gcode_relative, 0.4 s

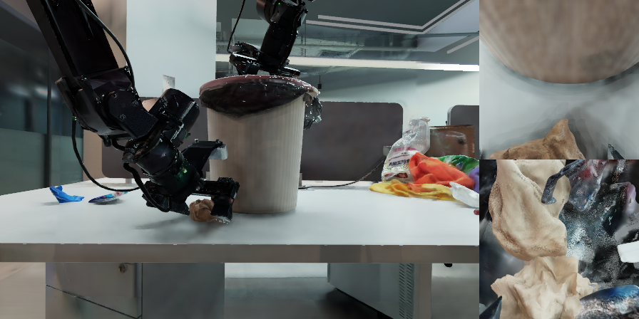R 507 -30 233, 52 35 -78, 57 -82 1, 53. L 409 54 10, 70 -33 -63, -43 -90 0, 87. Camera -47 -18 112, 100 3 -1, 3 -100 2

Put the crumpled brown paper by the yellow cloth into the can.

T1 G91 G1 X0.4 Y0.1 Z-0.5 A0.0 B0.0 C0.0 S12.5
T2 G91 G1 X0.7 Y0.3 Z1.0 A0.3 B-0.1 C-0.2 S87.8
